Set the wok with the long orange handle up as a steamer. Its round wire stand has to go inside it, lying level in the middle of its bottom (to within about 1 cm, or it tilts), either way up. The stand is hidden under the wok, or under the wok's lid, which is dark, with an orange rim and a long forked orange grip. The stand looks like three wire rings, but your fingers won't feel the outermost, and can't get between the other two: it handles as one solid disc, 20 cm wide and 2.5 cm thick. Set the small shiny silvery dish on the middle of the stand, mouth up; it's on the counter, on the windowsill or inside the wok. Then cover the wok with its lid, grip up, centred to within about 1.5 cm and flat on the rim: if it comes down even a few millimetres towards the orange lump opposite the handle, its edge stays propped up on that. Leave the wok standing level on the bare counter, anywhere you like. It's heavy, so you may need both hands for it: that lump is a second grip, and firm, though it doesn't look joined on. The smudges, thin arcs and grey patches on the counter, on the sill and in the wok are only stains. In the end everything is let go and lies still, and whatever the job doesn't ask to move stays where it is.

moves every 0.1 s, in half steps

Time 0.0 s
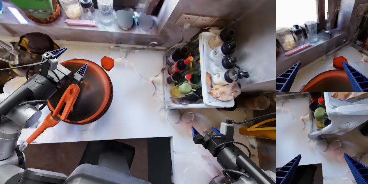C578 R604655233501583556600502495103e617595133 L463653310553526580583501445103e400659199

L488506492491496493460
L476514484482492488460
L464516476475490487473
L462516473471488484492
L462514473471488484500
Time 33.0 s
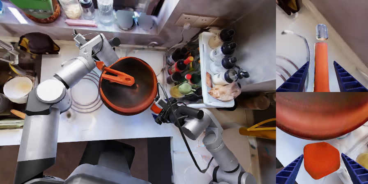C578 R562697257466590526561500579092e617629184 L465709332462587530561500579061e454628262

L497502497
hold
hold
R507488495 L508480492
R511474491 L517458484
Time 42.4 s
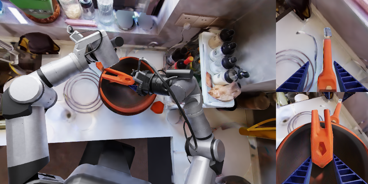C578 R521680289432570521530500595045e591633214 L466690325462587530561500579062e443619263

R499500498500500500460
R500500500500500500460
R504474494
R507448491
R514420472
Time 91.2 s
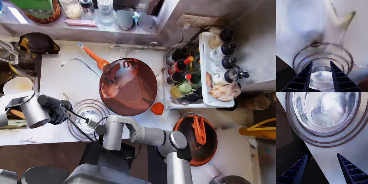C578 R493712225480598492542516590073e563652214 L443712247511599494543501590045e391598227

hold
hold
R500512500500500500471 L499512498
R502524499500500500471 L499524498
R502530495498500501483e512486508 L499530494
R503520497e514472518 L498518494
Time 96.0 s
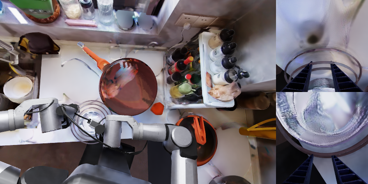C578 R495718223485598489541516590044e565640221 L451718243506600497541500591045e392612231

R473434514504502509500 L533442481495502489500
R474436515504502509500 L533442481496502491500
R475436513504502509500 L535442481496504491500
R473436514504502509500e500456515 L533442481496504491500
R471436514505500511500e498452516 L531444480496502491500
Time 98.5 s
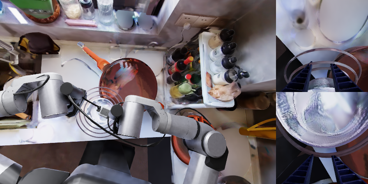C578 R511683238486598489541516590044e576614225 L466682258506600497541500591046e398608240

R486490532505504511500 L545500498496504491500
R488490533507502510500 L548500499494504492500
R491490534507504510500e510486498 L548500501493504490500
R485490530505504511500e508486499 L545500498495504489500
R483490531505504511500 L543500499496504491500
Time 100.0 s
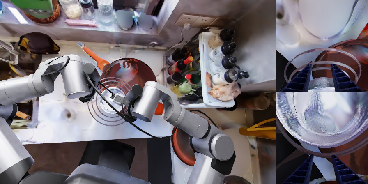C578 R523685251484598489545517588044e583613222 L480685273506600497545500589046e413619252

R485490530507504510500 L544498496495506493500
R485490530506504508500 L544498496495506493500e527494517
R487490532506504508500 L548500499494508492500e526492515
R489492531507504510500 L549500498494508492500
R488492529507504510500 L546500496494506492500
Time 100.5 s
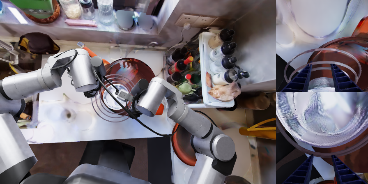C578 R527686255484598490547517587044e584614222 L484685277506600496546501589046e419619256

R485490530507504510500 L544498496496508491500
R486490534507504510500 L546500500497508493500
R489490535506504508500 L548500501495508493500
R485490530506504508500 L544500496495506493500
R485490530506504508500 L543500495494506492500e524492511
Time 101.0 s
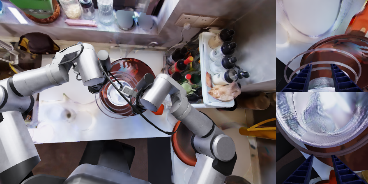C578 R531686259484598490549517585044e584614222 L488686282506600496548500588046e424620258

R487490532507504510500 L547500497494508492500e527490512
R490490533507504510500 L549498498494508492500
R487490532507504510500 L545498494495508493500
R486490532506504508500 L544498496495508493500
R488490533506504508500 L545500498495508493500
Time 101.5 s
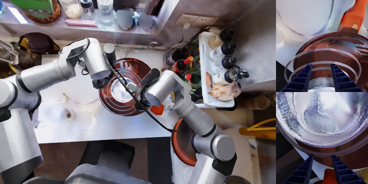C578 R535687263483598490551517584044e584614222 L493687287506600496550501587046e430619260

R488490533506502508500 L546500496495508493500
R487490530506502508500 L543500495495508493500
R484490529506504508500 L543500493495508493500
R484490529508502508500 L542500491495506493500e522492506
R483490527508502508500e496486502 L541498489495508493500e522490506
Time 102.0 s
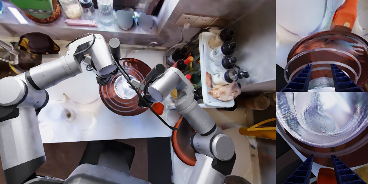C578 R538688266483598491553517583044e584614222 L497687291505600496552501586046e436619262

R482490525506502508500 L538498488495508493500
R483488527508502508500 L538498488495506493500
R481488528508502508500 L538498486495506493500
R481486526508502508500 L535498485495506493500
R478486525506502508500 L533498486497506493500
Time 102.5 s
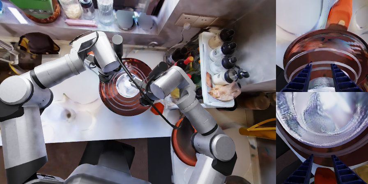C578 R541688268482598491554517582044e584614222 L499688294506600496552501585046e440618263

R478488525506500508500 L533498486495506493500
R479488522508500508500 L534498483495508493500
R478486520508502508500 L533498481495508493500
R479486522508502508500 L534498483495506493500
R480488524508502508500 L534498483495506493500e514490503
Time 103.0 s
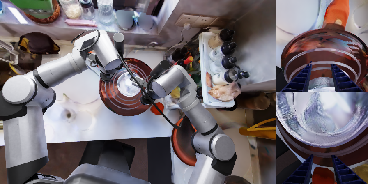C578 R542689269482598491554517582044e584614222 L501688295506600495553501585046e442618263

R477488523508500508500 L534498483495506493500e514490503
R477488523508500508500 L532496482495506493500
R477488523506502508500 L532496482495506493500
R478488525506502508500 L532498484495506493500
R479488522508502508500 L533498481495506493500
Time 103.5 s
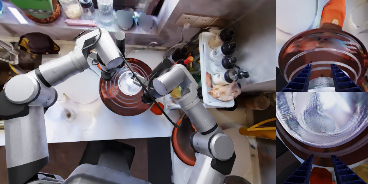C578 R543689271482598491555518582044e583614222 L502688297506600495553501585046e444617263

R478486520508500508500 L533498481496506495500
R479486522508500508500 L533498481496508495500
R476488521506502508500 L532498482495508493500
R474488520506500508500 L528498479495506493500
R473486518508500508500 L529498477495506493500
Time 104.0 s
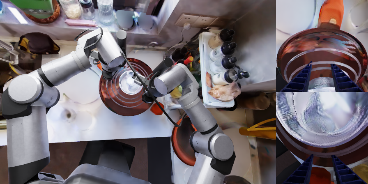C578 R544689271481598491555518581044e583614222 L503688298506600495554501584046e445617264

R472486516508500508500 L529498477495506493500
R475486517508500508500 L529496477495506493500
R475486517508500508500 L527496477495506493500
R473486518508500508500 L527496477495506493500
R474488520508500508500 L527496477495506493500
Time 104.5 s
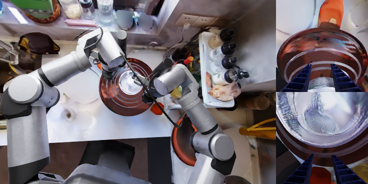C578 R544689271482598491555517582044e583614222 L503688298506600495554501584046e445617264

R474488520506500508500 L527496477495504493500
R474500520506500508500 L527508477495504493500
R473510518508502508500 L527520477495506493500
R470518517508502508500 L525528478495506493500
R470508517508500508500 L525520476495506493500
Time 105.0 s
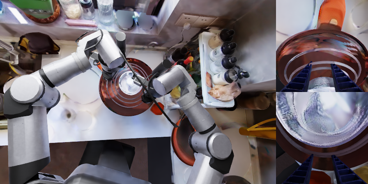C578 R544693271482598492555517581044e583616222 L503692298506600495554501584046e445619263

R471508519506500508500 L525520478496506495500
R472514521506500508500 L525524478496506495500
R471518519507500506500 L525528478495506493500
R471508519507500506500 L525520478495506493500
R473510518508500508500 L527520476495506493500
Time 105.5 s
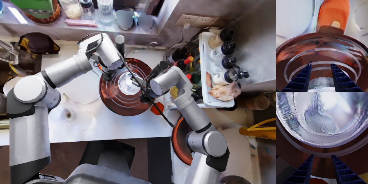C578 R543698272482598491555517582044e581619223 L502698298506600496554500584046e445621263

R474516520508500508500 L527524477495506493500
R473518518506500508500 L527530476494504496500
R473508518506500508500 L527520476494504496500
R473510518508502508500 L527520476495506493500
R474514520508502508500 L525522478495506493500
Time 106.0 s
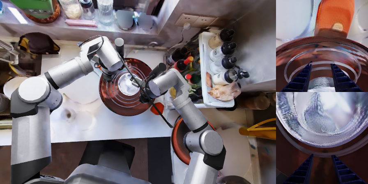C578 R543705272481598491555518581044e580622222 L502704298506600496554500584046e446624263

R473514518507500506500 L527526476496506495500
R474510520507500506500 L527522476496504495500
R473508518506500508500 L526520474493504494500
R473508518508500508500 L527518476495504493500
R475506517508500508500 L527516477495506493500
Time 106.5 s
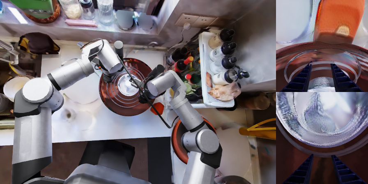C578 R543710272482598492555517582044e579624222 L502709298506600496554500584046e447627262

R473504518506500508500 L527514476496506495500
R473502518505500507500 L527514476496504495500
R473500518507502506500 L527510476495504493500
R475500517508502508500 L528510475493506494500
R475500517508500508500 L529510477493506494500
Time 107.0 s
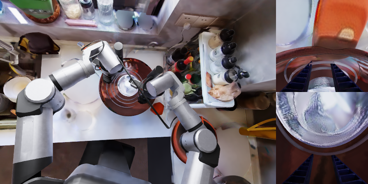C578 R543713272481598492555518581044e578626222 L502712298506600496555501584046e448628262

R476498519507500506500 L528508475495504493500
R474496520507500506500 L527508476495504493500
R473496518506500508500 L527506476496504495500
R474498520506500508500 L527506477496504495500
R473494518506502508500 L527506477496506495500
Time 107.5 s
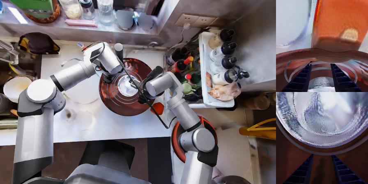C578 R543715272482598491555518582044e578627222 L502714298506600496554500584046e448629262

R473494518508502508500 L527506476495506493500
R473494518508500508500 L527506476495504493500
R474496520508500508500 L527508476495504493500
R474496520507500506500 L527506477496506495500
R473496518505500507500 L527506477494506496500
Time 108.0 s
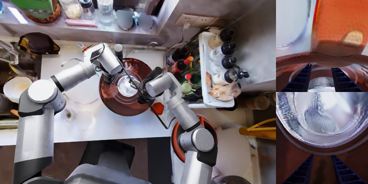C578 R543716272482598491555517582044e577628222 L502715298506600496554500584046e448630261

R474494520506500508500 L527506476493504494500
R473494518508502508500 L527504477495504493500
R475496517507502506500 L529506477495504493500
R475494517507500506500 L528504475495504493500
R475494517505500507500 L528502475495504493500
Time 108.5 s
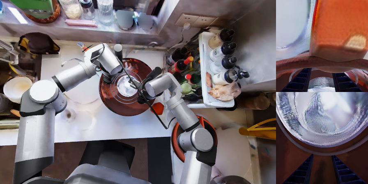C578 R543717272481598492555517582044e577628222 L502717299506600496554501584046e449630261

R475494517505500507500 L528500475495506493500
R477492517507500506500 L530498474495506493500
R477492517507500506500 L530498474495506493500
R477492517505500507500 L530498474495504493500
R477492517505500507500 L530498474495504493500
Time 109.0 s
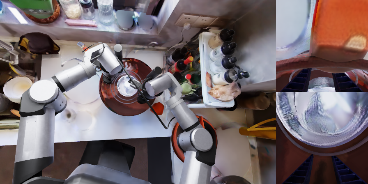C578 R543717272481598491555518582045e577628222 L502717299506600496554500584046e449630261

R477492517507500506500 L530500474495506493500
R477492517507500506500 L530500474495506493500
R477492517505500507500 L530500474495506493500
R477492517505500507500 L530500474495506493500
R477492517507500506500 L530498474495506493500
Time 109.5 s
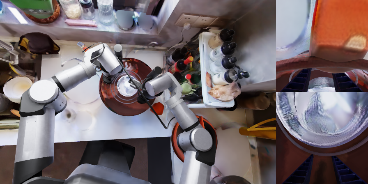C578 R543717272481598491555518582045e576628222 L502717299506600496554500584046e449630261

R477492517507500506500 L530498474495506493500
R477492517507500506500 L530500474495506493500
R477492517505500507500 L530500474495506493500
R477492517505500507500 L530498474495506493500
R477490517507500506500 L530498474493506494500
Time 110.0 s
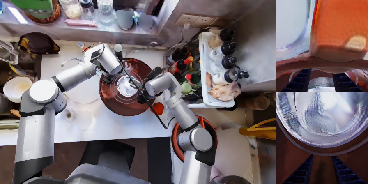C578 R543717272481598491555518582045e576629222 L502717299506600496554500584046e449630261

R477490517507500506500 L530498474493506494500
R477492517505500507500 L530498474495504493500
R477492517505500507500 L530498474495504493500
R477490517507502506500 L530498474495506493500
R477490517507500506500 L528500475495506493500
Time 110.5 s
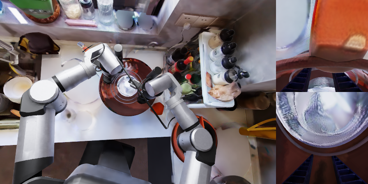C578 R543717272481598492555517582045e577628222 L502717299506600496554500584046e449630261

R475492517506500508500 L528500475495504493500
R475492517505500507500 L528500475495504493500
R475490517507500506500 L528498475495506493500
R475490517507500506500 L530498474495506493500
R475490517505500507500 L528498475495506493500
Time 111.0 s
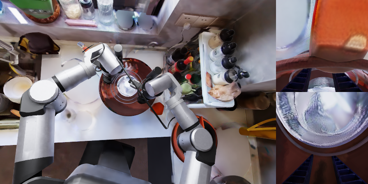C578 R543717272481598491555518582045e577628222 L502717299506600496554500584046e449630261

R475492517505500507500 L528498475495506493500
R475490517507502506500 L528498475495506493500
R477490517507500506500 L530498474493504494500
R475490517508500508500 L528500475493504494500
R477490517506500508500 L528498475495506493500
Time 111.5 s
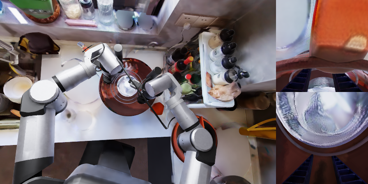C578 R543717272481598492555517582045e577628222 L502717299506600496554501584046e449630261

R477490517505500507500 L530498474495506493500
R475490517505502507500 L530498474495504493500
R475490517507502506500 L528498475495504493500
R475490517507500506500 L528498475495506493500
R475490517505500507500 L528500475495506493500
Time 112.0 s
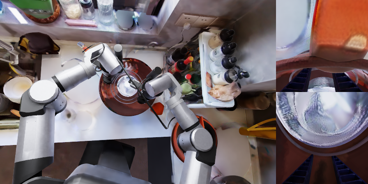C578 R543717272481598492555518582045e577628222 L502717299506600496554500584046e449630261

R475490517506500508500 L528500475495506493500
R475490517507500506500 L528498475495504493500
R475490517507500506500 L528498475495504493500
R475490517507500506500 L528498475495506493500
R475490517506500508500 L528498475495506493500
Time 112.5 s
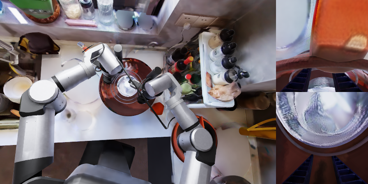C578 R543717272482598492555517582045e577628222 L502717298506600496554500584046e449630261

R475490517506500508500 L528498475495506493500
R475490517507502506500 L528498475495506493500
R475490517507502506500 L528498475495504493500
R475490517506500508500 L528498475493504494500
R475492517506500508500 L528498475493506494500
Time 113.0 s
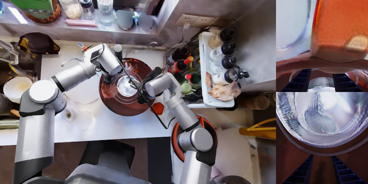C578 R543717272481598492555518582045e577628222 L502717298506600496554501584046e449631261

R475490517505500507500 L529498477495506493500
R475490517507500506500 L531498476495504493500
R475490517507500506500 L531498476495504493500
R475490517505500507500 L531498476495504493500
R477490517505500507500 L529498477495504493500
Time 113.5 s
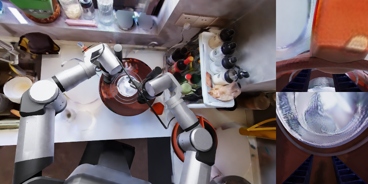C578 R543717272481598491555518582045e576628222 L502717298506600495554501584046e449631261

R477490517507502506500 L529498477495506493500
R475490517507502506500 L531498476495506493500
R476492519508500508500 L528498475495504493500
R476492519508500508500 L528498475495504493500
R477490518505500507500 L528498475495506493500
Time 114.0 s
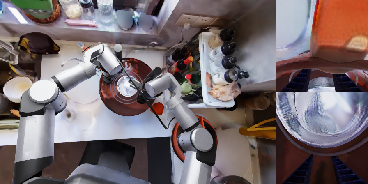C578 R543717272481598492555518582045e577628222 L502717298506600496554500584046e449631261

R477490517505500507500 L529498477495506493500
R477490517507500506500 L531498476495504493500
R477490517507500506500 L530498474495504493500
R477490517507500506500 L528498475495506493500
R475490517505500507500 L529498477495506493500
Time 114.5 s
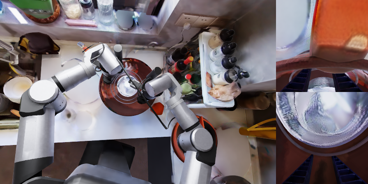C578 R543717272481598492555517582045e577628222 L502717298506600496554500584046e449631261

R475492517505500507500 L529498477495504493500
R475490517507502506500 L528498475495504493500
R477490517507502506500 L530498474495504493500
R475490517506500508500 L528498475495506493500
R475490517506500508500 L528498475495506493500
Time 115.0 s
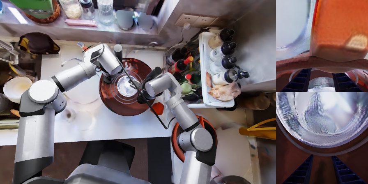C578 R543717272481598491555518582045e577628222 L502717298506600496554500584046e449631261

R475490517507500506500 L528498475493504494500
R475490517507500506500 L528498475493504494500
R475490517506500508500 L529498477495504493500
R475490517506500508500 L529498477495506493500
R475490517505502507500 L529498477495506493500
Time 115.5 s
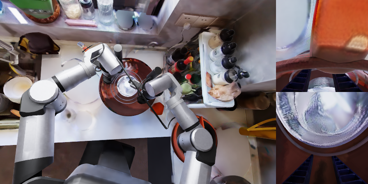C578 R543717272481598491555518582045e577628222 L502717298506600495555501584046e449631261

R475490517507502506500 L529498477495504493500
R475490517507500506500 L529498477495504493500
R475490517506500508500 L529498477495504493500
R475490517506500508500 L529498477495504493500
R476490519507500506500 L529498477495504493500
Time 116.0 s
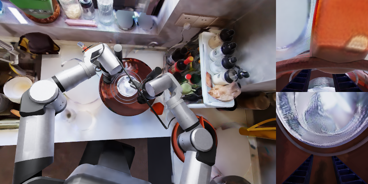C578 R543717272481598492555518582045e577628222 L502717298506600495554501584046e449631261

R476490519507500506500 L529498477495504493500
R475490517507500506500 L529498477495504493500
R484492513507500506500 L521498482495504493500
R491494508505500507500 L513498490495504493500
R497498503505502507500 L505498496496504495500
R504498498504502505500 L496498502
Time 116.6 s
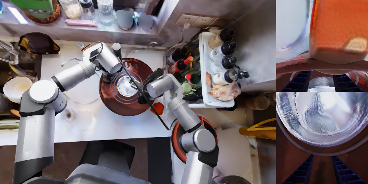C578 R543717272479598494555517582045e580628221 L502717298508600494556501583046e448630261

R503486497 L494478502
R503476497 L493458505
R502462499 L492432508
R502450499 L490416507
R502444499 L472416512
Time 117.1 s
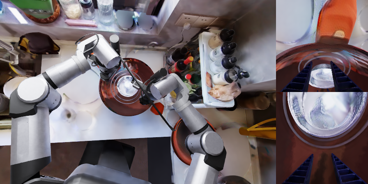C578 R544709271478597494555517582044e584624220 L499702299508599493556501583046e444624262

R504444498 L454422513
R504444498 L432436514
R504444498 L425446513
R500466500 L443470509
R498488501 L467488503
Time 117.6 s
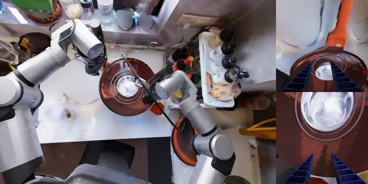C578 R545698270478597495555517582044e587619220 L484688302508599493556501583046e433616262

L478494501
L477494503
L481496502
L481496502
L483496501
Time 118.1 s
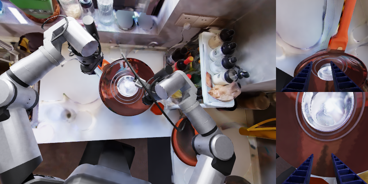C578 R545698270478597495555517582044e587619220 L480687303508599493556501583046e430615261

L486498502
L487498501
L486498502
L486500502
L487500501
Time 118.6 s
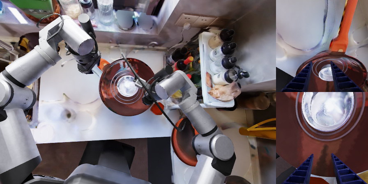C578 R545698270478597494555517582044e587619220 L477686303508599493556501583046e429614260

L489500500
L489500500
L489500500
L489500500
L491500499
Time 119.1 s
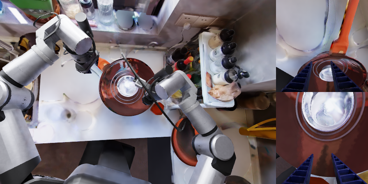C578 R545698270478597494555517582044e587619220 L475686304508599493556501583046e427614260

L491500499
L491500499
L489500500
L489500500
L489500500
